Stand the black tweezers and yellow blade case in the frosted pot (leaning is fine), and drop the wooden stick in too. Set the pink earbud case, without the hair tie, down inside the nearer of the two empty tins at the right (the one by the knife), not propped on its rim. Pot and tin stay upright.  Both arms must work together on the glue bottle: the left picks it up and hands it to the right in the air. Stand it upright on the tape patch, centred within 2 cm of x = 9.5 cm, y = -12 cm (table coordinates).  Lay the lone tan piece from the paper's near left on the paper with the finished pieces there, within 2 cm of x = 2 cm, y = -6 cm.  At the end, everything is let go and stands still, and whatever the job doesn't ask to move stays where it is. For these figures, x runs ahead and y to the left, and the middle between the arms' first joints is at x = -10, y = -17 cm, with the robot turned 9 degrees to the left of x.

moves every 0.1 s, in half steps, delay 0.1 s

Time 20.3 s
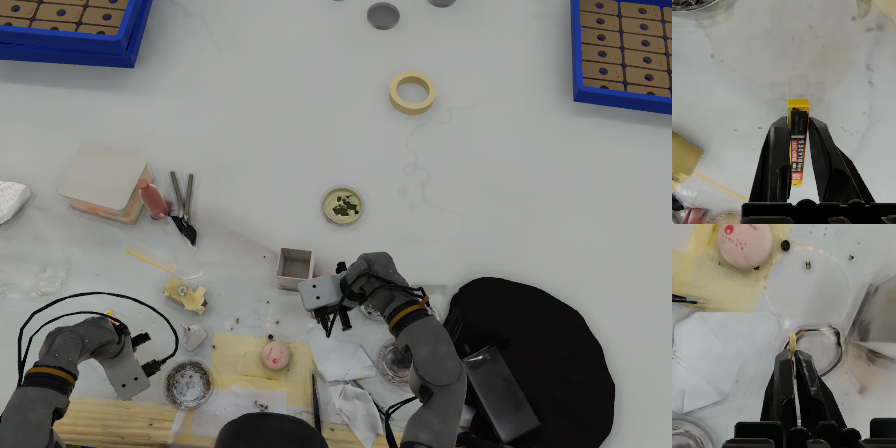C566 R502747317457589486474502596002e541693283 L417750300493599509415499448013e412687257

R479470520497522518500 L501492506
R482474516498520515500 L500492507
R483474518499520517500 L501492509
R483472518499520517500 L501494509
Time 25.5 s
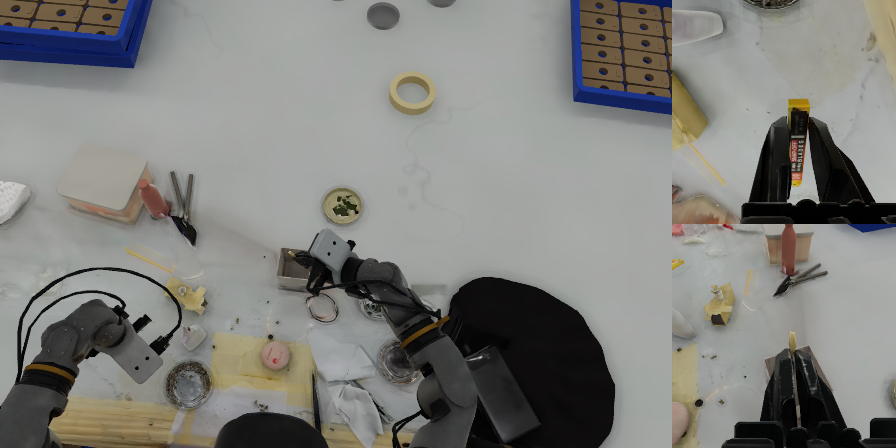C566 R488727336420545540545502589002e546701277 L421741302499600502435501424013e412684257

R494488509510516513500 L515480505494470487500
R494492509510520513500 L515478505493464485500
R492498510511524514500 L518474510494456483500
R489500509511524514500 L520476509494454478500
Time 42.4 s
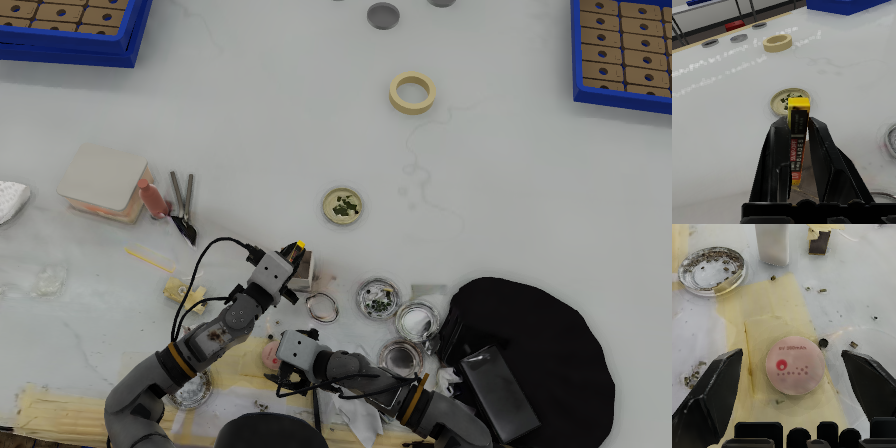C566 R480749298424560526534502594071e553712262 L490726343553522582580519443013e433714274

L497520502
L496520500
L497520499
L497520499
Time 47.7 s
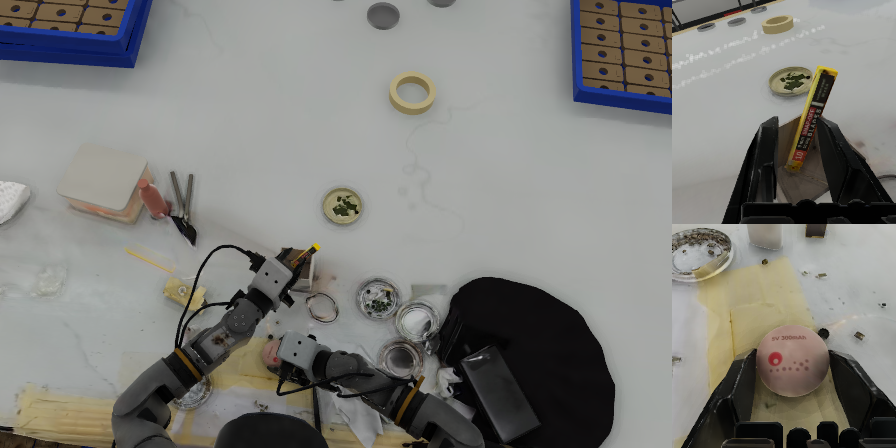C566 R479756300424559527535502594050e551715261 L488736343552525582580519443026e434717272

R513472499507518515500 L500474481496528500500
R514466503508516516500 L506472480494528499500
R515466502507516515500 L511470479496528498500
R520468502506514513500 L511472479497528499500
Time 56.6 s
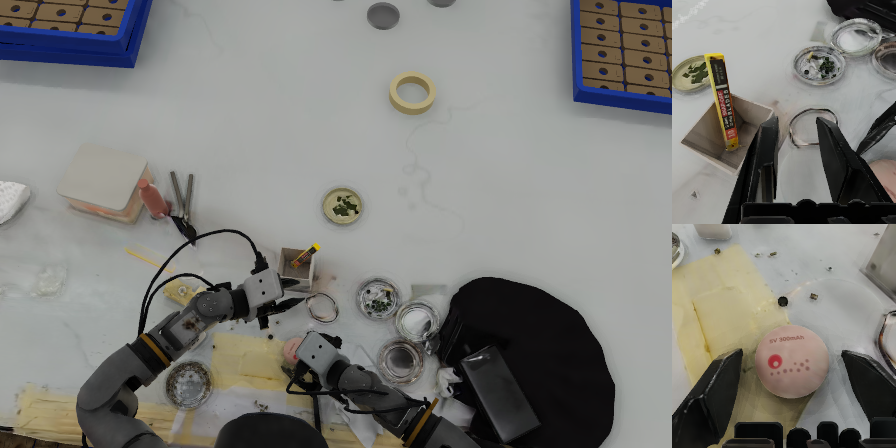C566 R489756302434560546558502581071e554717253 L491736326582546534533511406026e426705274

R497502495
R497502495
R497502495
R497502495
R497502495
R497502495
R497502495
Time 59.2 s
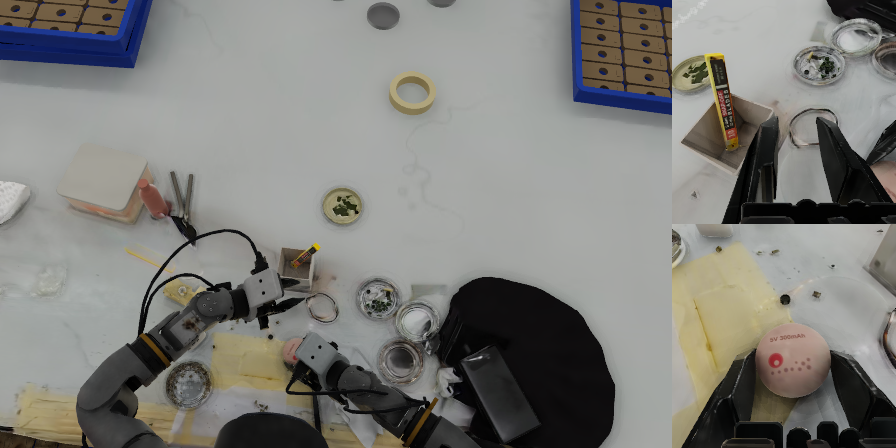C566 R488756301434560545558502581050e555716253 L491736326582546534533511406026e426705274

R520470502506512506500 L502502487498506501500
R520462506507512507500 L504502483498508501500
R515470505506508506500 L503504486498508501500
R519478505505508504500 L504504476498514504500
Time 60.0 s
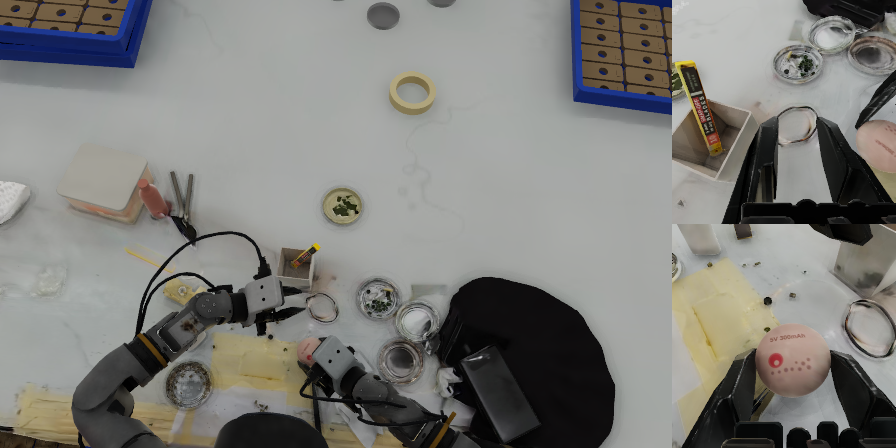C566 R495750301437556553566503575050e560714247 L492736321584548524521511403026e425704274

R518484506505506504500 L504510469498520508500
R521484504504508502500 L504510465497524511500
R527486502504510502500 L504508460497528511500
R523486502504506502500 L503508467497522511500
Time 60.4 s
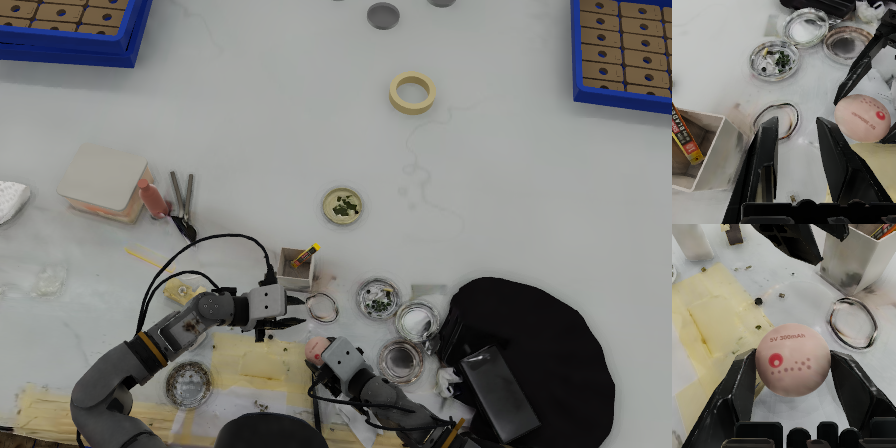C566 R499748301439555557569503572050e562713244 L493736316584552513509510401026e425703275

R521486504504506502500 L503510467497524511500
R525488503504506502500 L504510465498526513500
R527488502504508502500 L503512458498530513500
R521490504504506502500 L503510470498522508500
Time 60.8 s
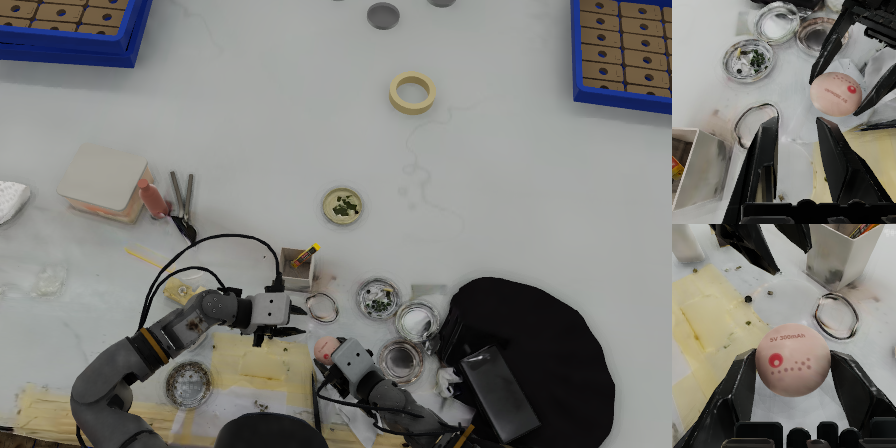C566 R503747301441554560572502569050e563711242 L494736311582557501494510401026e425701276

R518490503503506501500 L504510469499522510500
R524490501503506501500 L507508465499526510500
R529492501501508502500e505494478 L505510462499530514500
R529490501501508502500e504494476 L505512459499532514500
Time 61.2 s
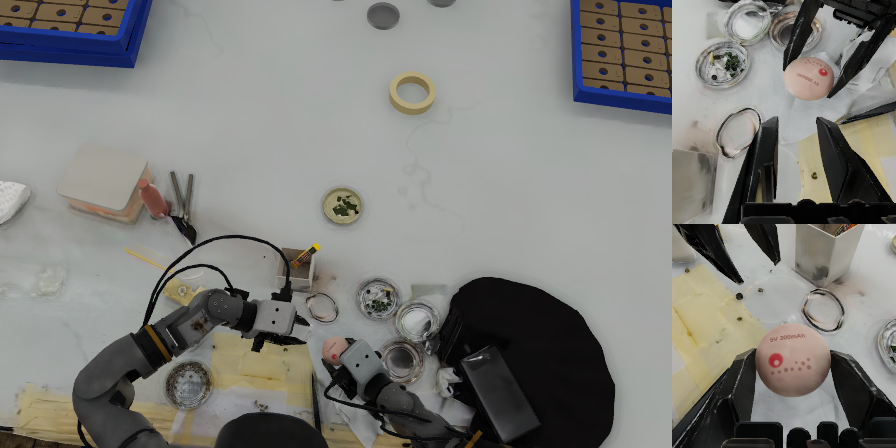C566 R507747301443554562574502567050e565709239 L495737306578561490480510402026e426700278

R528490504503508501500 L505512459499532514500
R530492503503506498500 L504512460499532514500
R531494500502506499500 L504512460501532513500
R531494500502508499500 L504514460502532515500
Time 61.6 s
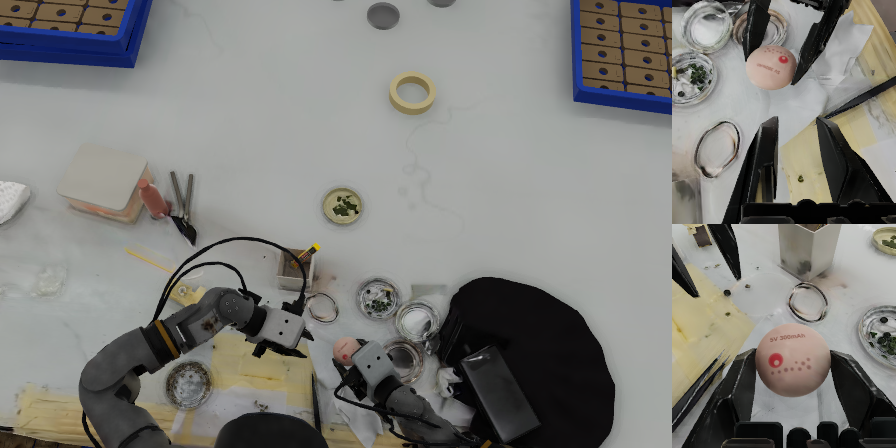C566 R511746301446554564577503563050e566708236 L497737300571567477462508408026e428699280

R529494501502508499500 L504512460504532514500
R527494502503508501500 L504512460504532514500
R530496503502506499500 L502514461504534514500e519508512
R529498501500506500500 L503512463504532514500e521510511
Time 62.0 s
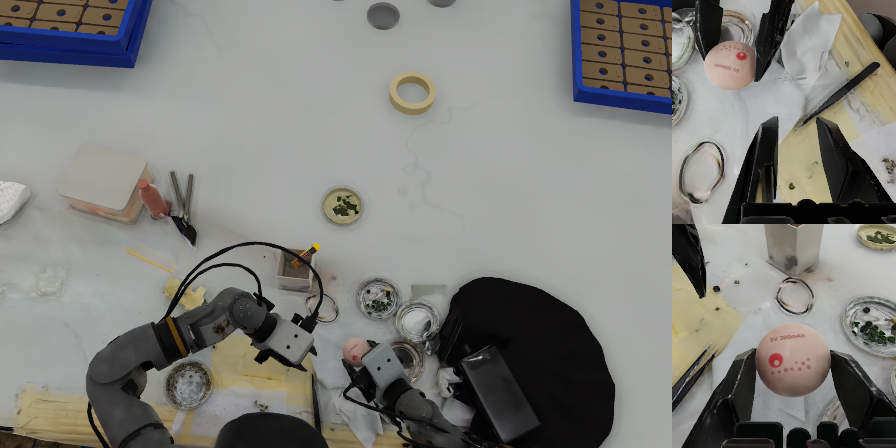C566 R516746300448554566580503560050e567706234 L498739294561572467445507417026e431698282

R531500500499508498500 L503512467506530513500
R532500499500508500500 L502510468508530514500
R531500500501508497500 L502512468507530512500
R532500502501508497500 L501514464508532514500
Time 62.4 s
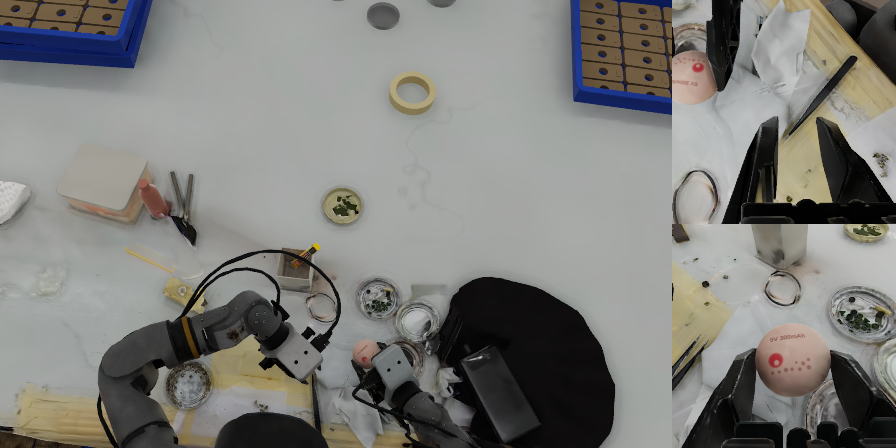C566 R520746300451555568582503557050e568704232 L499740289549577460431507428026e435699285

R532500502501508497500 L501514464508532514500
R532500502499508498500 L502512466507532512500
R531502500499506498500 L500514469507528512500
R528502499499506498500 L501514471508528509500
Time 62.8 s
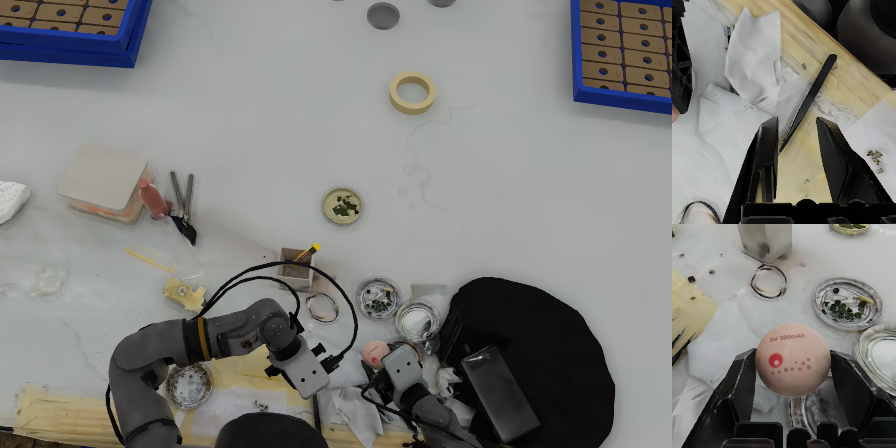C566 R524746299454556569584503554050e568702230 L500741283537582456419505442026e438699287

R528502499501506497500 L501514471508528509500
R524500501 L501512478507522507500
R522502501501506497500 L499512479507520507500
R522502501499506498500 L500510481507520507500e518486510
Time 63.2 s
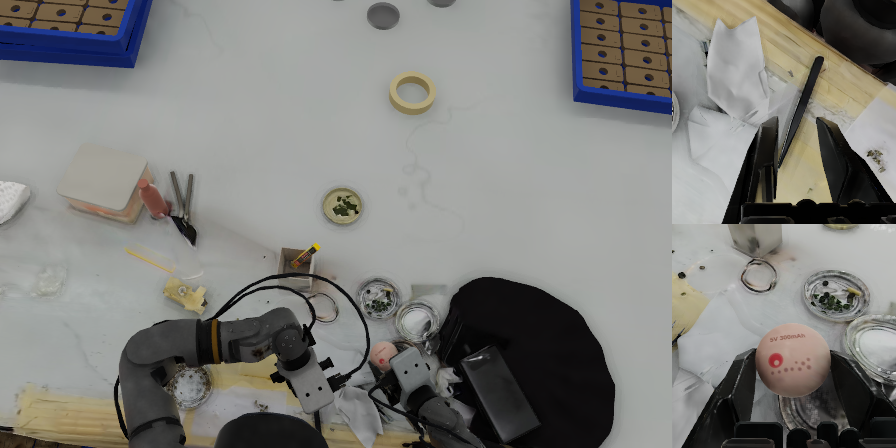C566 R528747299456556570586503551050e569701229 L501742279528585455411504454026e442698288

R522504501499506498500 L501510478509520506500e519484512
R522502501 L499512479506518506500
R521502499501504497500 L500512477503516505500
R516502499 L501510486503512505500
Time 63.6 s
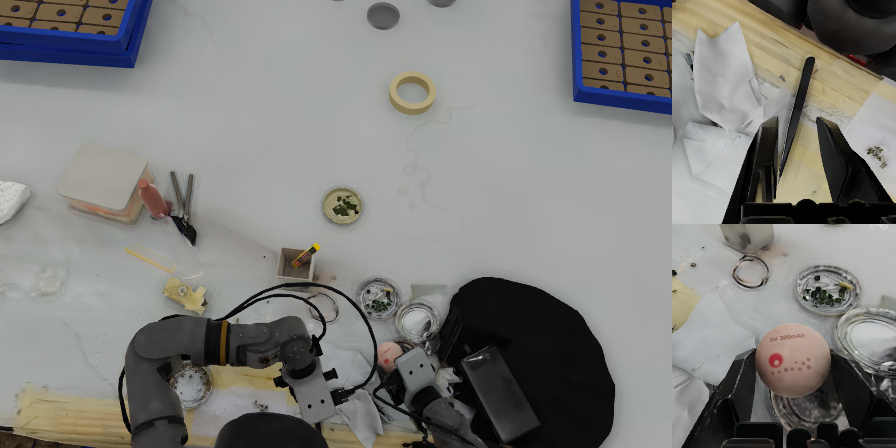C566 R530748299458557571587503549050e569701228 L501743276520588457407504464026e445696290

R514502501499504498500 L500508488505512504500
R514502501 L498508489505512504500
R516502499498504497500 L498508489505514504500
R516504499 L498508489505514504500e516488507
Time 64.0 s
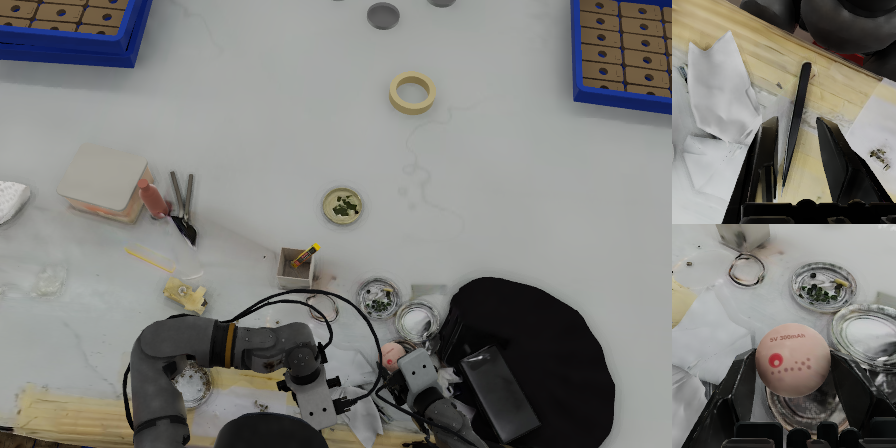C566 R531748299459557571588503548050e569700228 L502744274517589457405503470026e447696291

R516504499498504497500e498502492 L500510488505514504500e517486508
R516504499e496504490 L500510488505512504500
R516504499 L499510484500512504500
R516504499500504496500 L499508487502512503500
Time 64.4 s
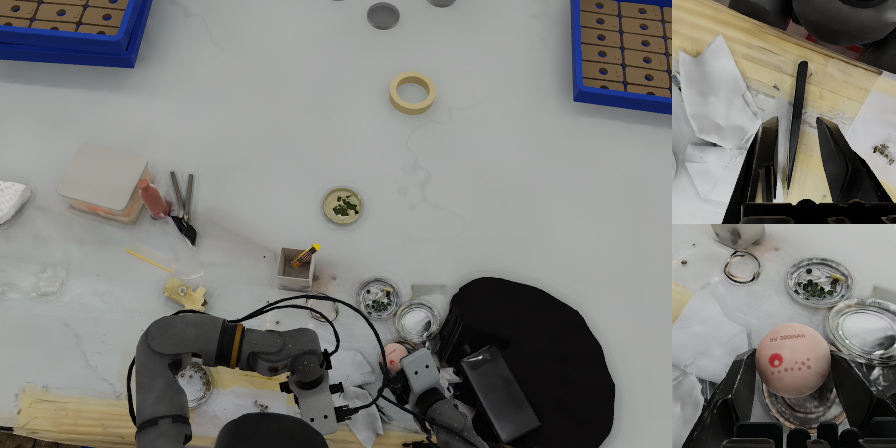C566 R532748299460558571588504546050e568701227 L502745273512591460403503477026e449694292

R516506499500504496500 L498508489505514504500
R516506499499506494500 L498510492507514503500
R516506499499506494500 L498512492507516503500
R515508498499506494500 L498512492507516503500
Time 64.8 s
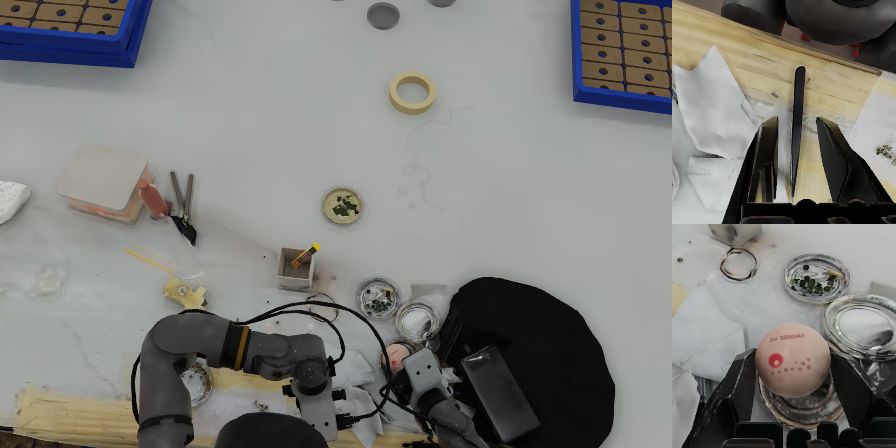C566 R533749298461559571589504545050e568701227 L502746272509592461401503483026e451694292

R513506499 L499510494507514503500
R511504498 L498508497505508504500e514490503
R511502498 L496506498502506503500e509490504
R509500499 L498506497
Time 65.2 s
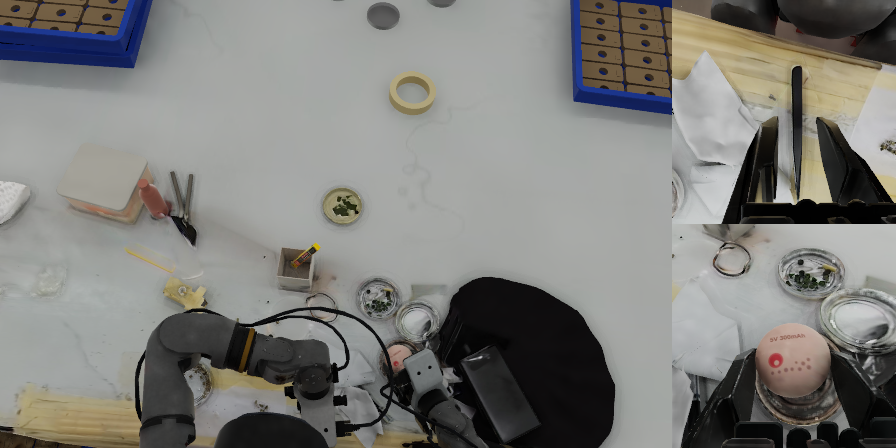C566 R534750298463560571590504543050e568701226 L502746271506593464401502490026e453694292

R507500500 L499504494
R507500500 L498504497
R507500500 L498504497
R507500500 L498504497
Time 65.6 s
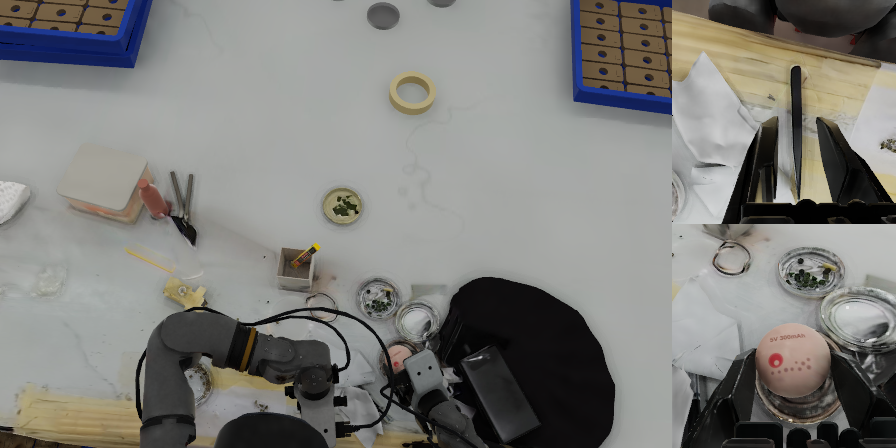C566 R534750298463560571590504543050e568701226 L502747271505593464400502491026e453693293

R507500500 L498504497
R507500500 L498504497
R507500500 L498504497
R506500501 L498504497
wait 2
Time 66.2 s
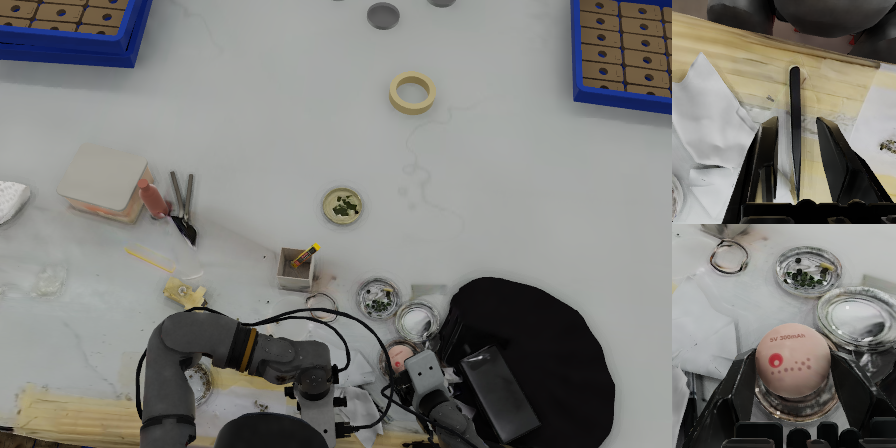C566 R535750298464560571590503543050e568701226 L502747271505593464400501491026e453693293

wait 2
R502502499
R502504499
R502508499
R501510497
R500512496
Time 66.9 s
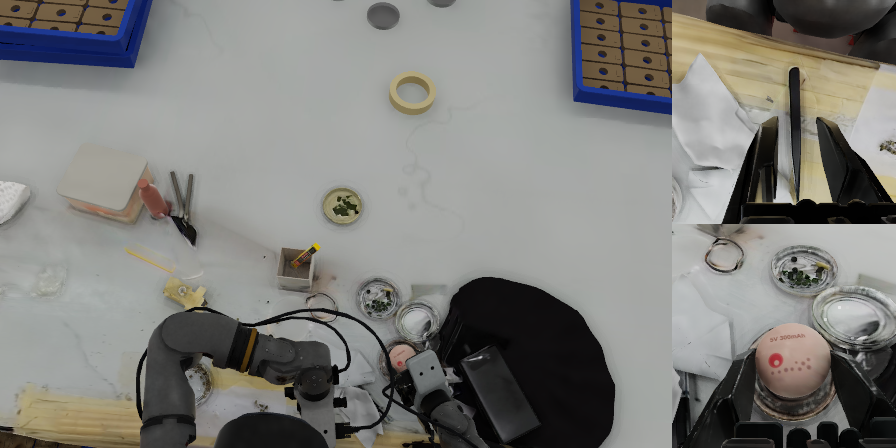C566 R536751299465560572591501542050e568701226 L502747271504593464400501491026e454693293

R499510494
R497510495
R497510495
R497512495
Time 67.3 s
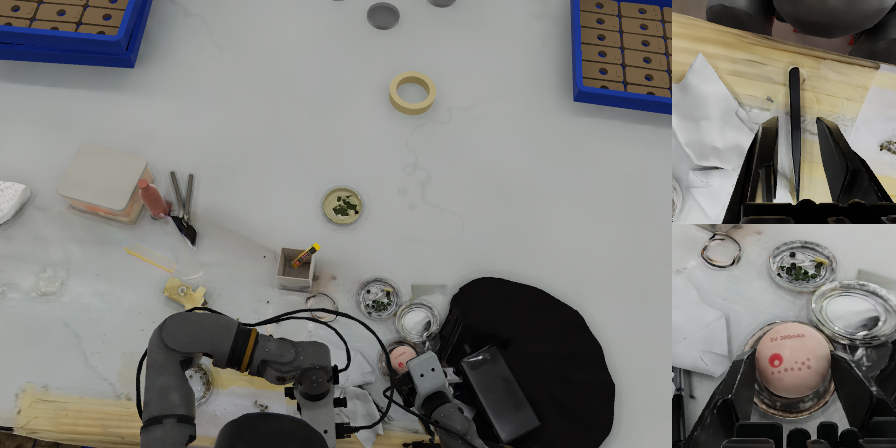C566 R537752298466560572591501542050e568702226 L502747271504593464400501491026e454693293

R498512497
R498512497
R499510494
R497510495
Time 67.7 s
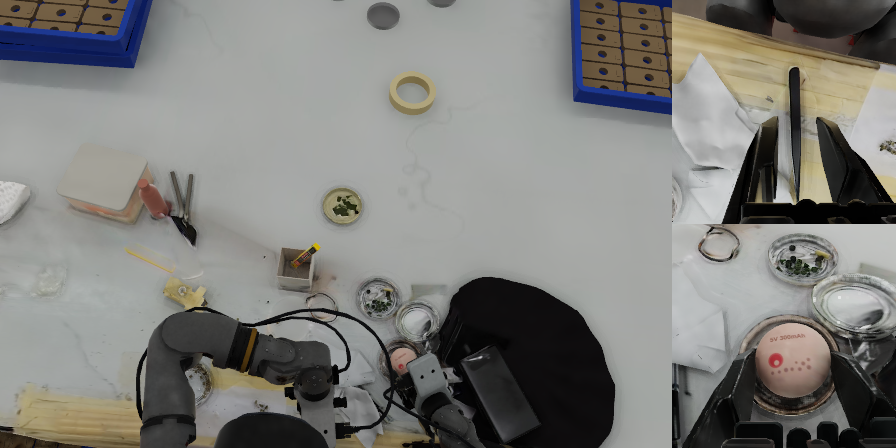C566 R537754298466560572591501542050e567703225 L502747271504593464400501491026e454693293

R495510496
R496512498
R496510498
R496510498
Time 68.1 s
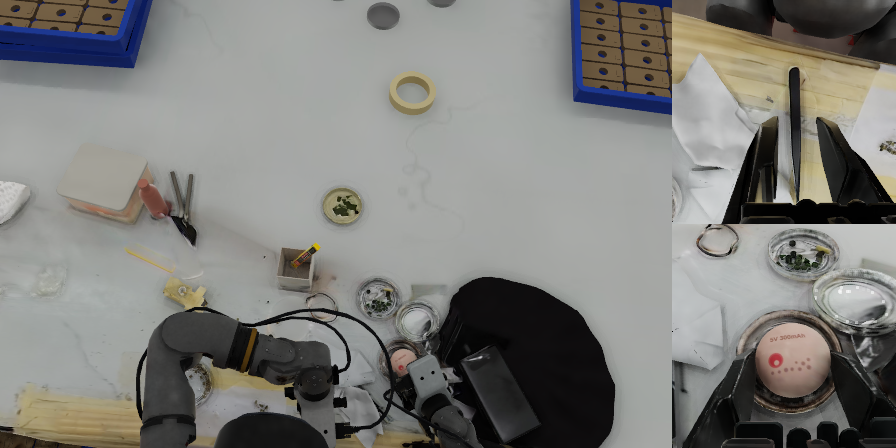C566 R537755298466560572591501542050e567703225 L502747271504593463400501491026e454693293

R493510497
R494510499
R495512496
R497512495
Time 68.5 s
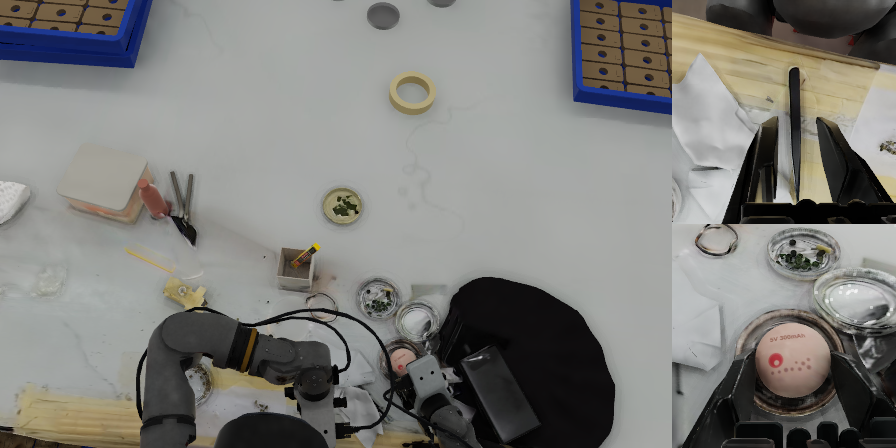C566 R537756298465559573591501542050e566704226 L502747271504593463400501491026e454693293

R496516493
R500500500500500500500
R500500500
hold
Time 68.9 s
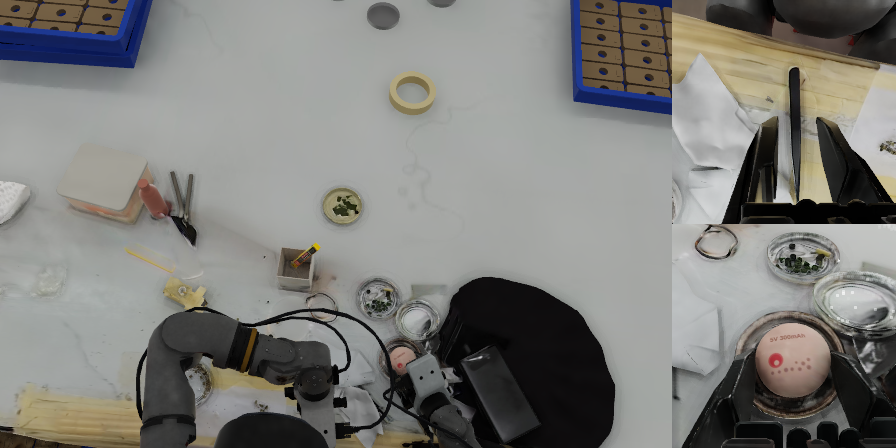C566 R537756299465558574590500543050e566705226 L502747271504593463400501491026e454693293

hold
hold
L500506500
L500512500500498500500
L500512500
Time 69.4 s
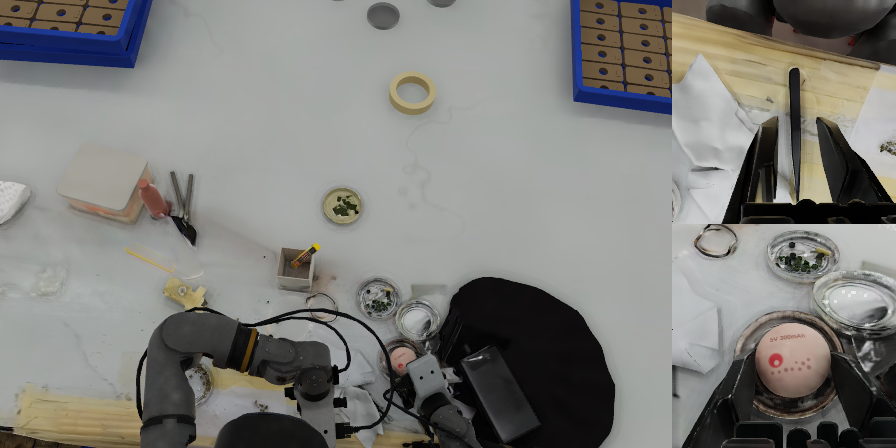C566 R537756299465558573590500543050e566705226 L502748270504593463400501491026e454693293

L500514500
L501516502503498501500
L501516502
L499516503
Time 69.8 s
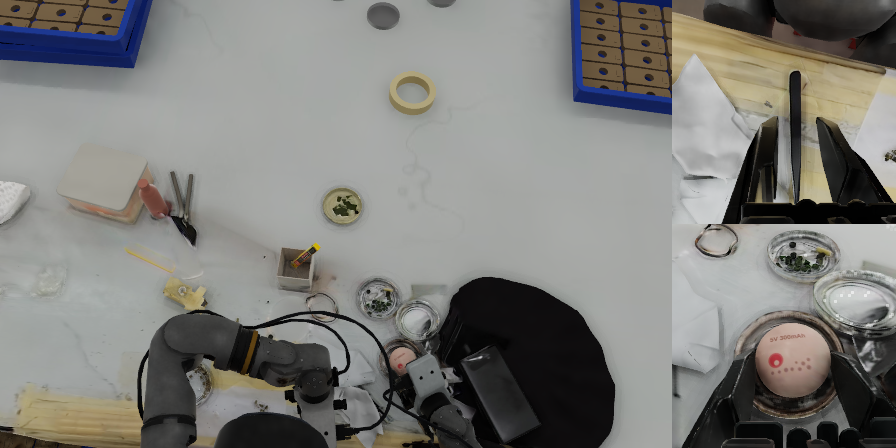C566 R537756299465558573590500543050e566705226 L502750270505593462401501489026e454695292

L499516503
L499514503
L501512502
L501510502
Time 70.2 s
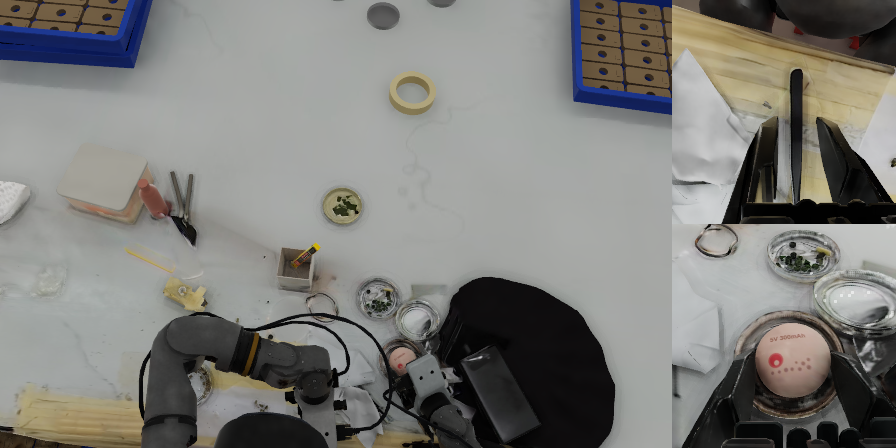C566 R537756299465558573590500543050e566705226 L502752270505593463401500488026e454696292

L499510503
L499510503
L498512501
L500512500
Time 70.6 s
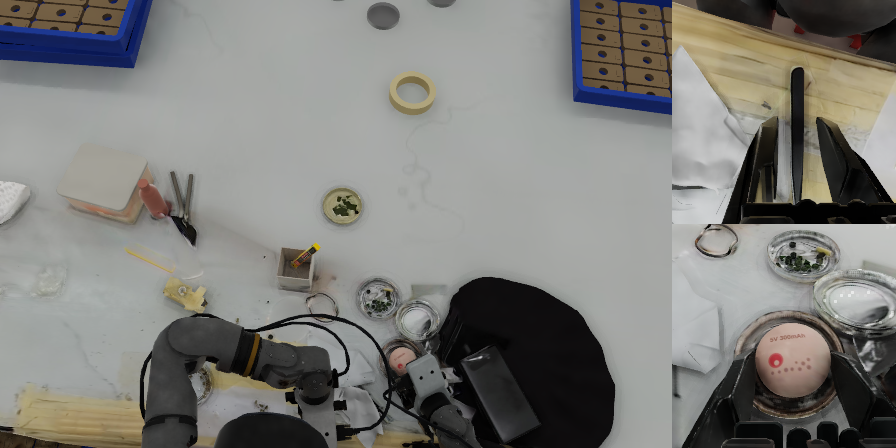C566 R537756299465558573590500543050e566705226 L502754270505593463401500488026e454697292

L500510500
L499510503
L499510503
L499512503
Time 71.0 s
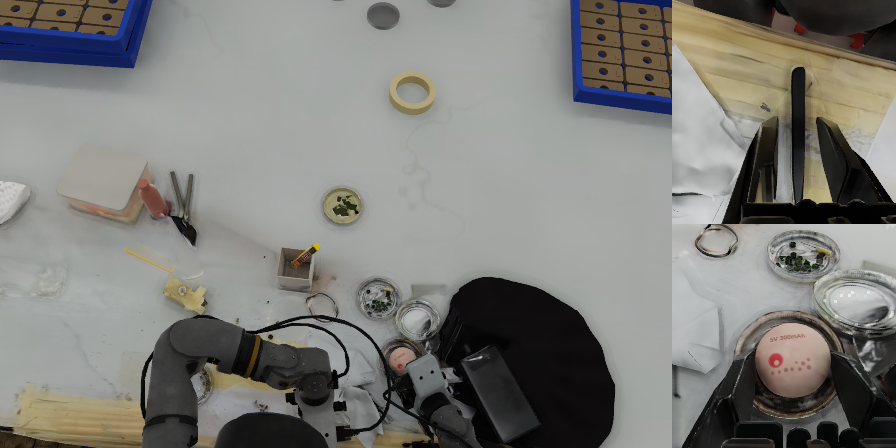C566 R537756299465558573590500543050e566705226 L502756270505593463401500488026e454698292

L500508500
L500504500
L500500500500500500500
hold
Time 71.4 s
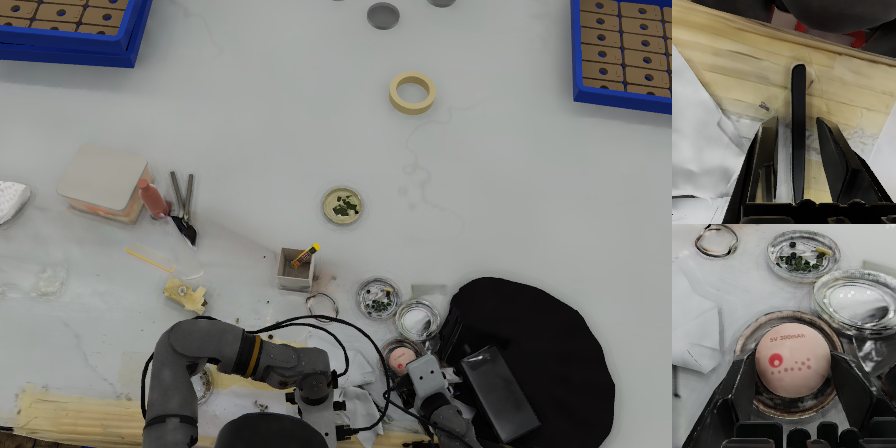C566 R537756299465558573590500543050e566705226 L502756270505593463401500488026e454698291

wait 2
R500500500500500500514 L500500500500500500495
R500500500500500500510 L500500500500500500495
R500502500500500500506 L500500500500500500490
L500500500500500500490
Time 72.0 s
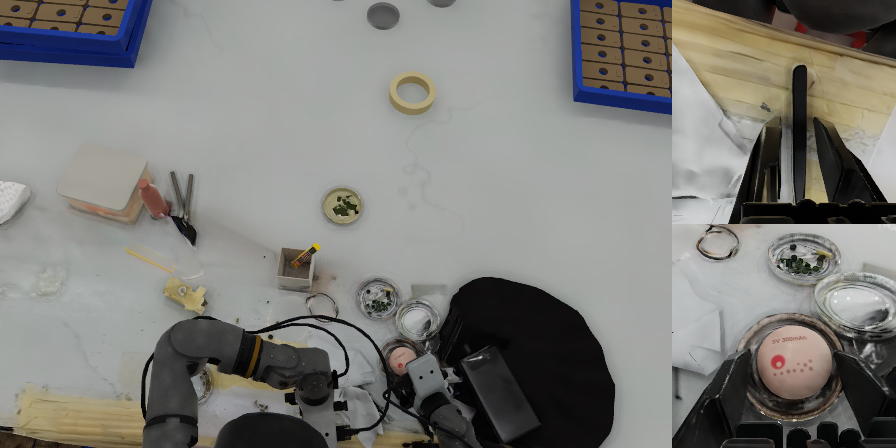C566 R537755299465558573590500543059e566705226 L502756270505593463401501488020e455698291

L500500500500500500491
L500500500500500500493
L498500501500502500495
L498500501500500500495
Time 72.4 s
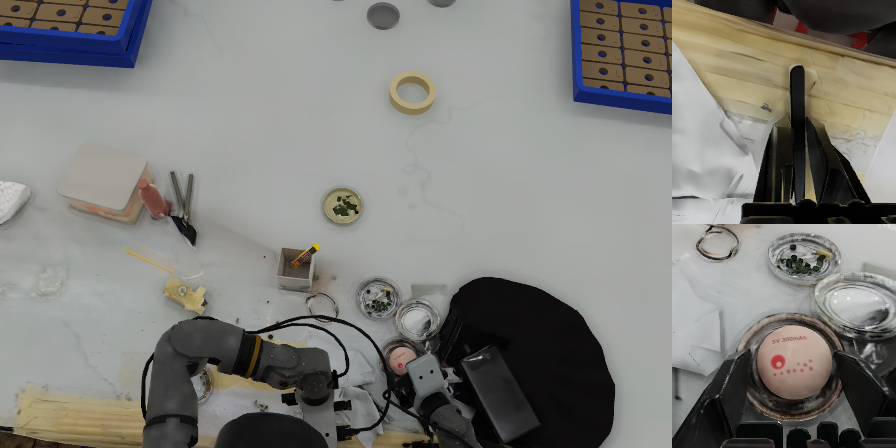C566 R537755299465558574590501543059e566705226 L502756270505593463401501488010e455698291

L498500501500500500495
L500500500500500500495
R505490492493484497500 L500494504494488499505
R507480489489470493500 L501486509487476498500
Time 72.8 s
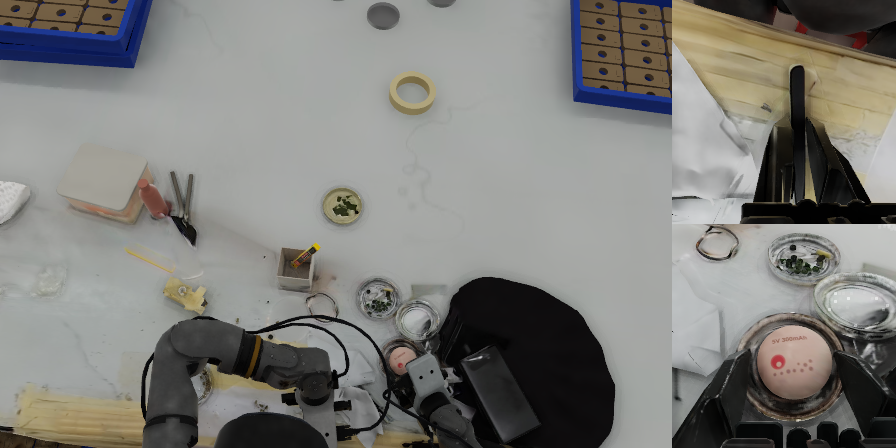C566 R537755299464558573590501544059e567704226 L502756270506593463401501488010e454698291

R511472484485458491500 L502478518482466497500
R507466489489456493500 L503474524480466494500
R505464490492458495500 L505474527481466493500
R507468489494462494500 L505472527483470492500
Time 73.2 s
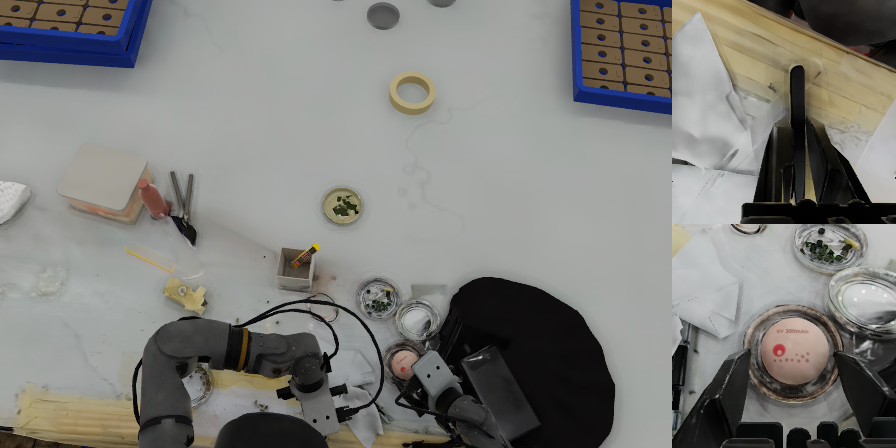C566 R539753294453568556577501564059e570697229 L502754274514589456405500470010e450698291

R504472495498470497500 L505476520487478494500
R505474497500470496500 L504478521488478491500
R506478494500468493500 L505478523488476491500
R509480492500468493500 L503478524488476491500
